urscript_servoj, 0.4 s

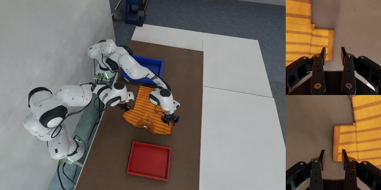R joints 33 -1 17 -140 1 141 -20, 302 -34 53, -1 2 -100, 94 -33 -1, 37. L joints -48 52 14 -66 -14 137 -126, 696 -82 49, 28 -19 -94, 96 12 26, 35. Camera 576 -625 1270, -11 53 -84, 98 21 1
servoj([0.5719, -0.0141, 0.2955, -2.4496, 0.0101, 2.4609, -0.3574]) # right
rq_move(148) # right
servoj([-0.8302, 0.9065, 0.2404, -1.1442, -0.2438, 2.3861, -2.1919]) # left
rq_move(152) # left

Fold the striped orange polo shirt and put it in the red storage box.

servoj([0.5688, 0.0631, 0.2909, -2.4364, -0.0590, 2.5110, -0.3228]) # right
rq_move(147) # right
servoj([-0.8206, 0.9711, 0.2299, -1.0856, -0.2575, 2.4167, -2.1878]) # left
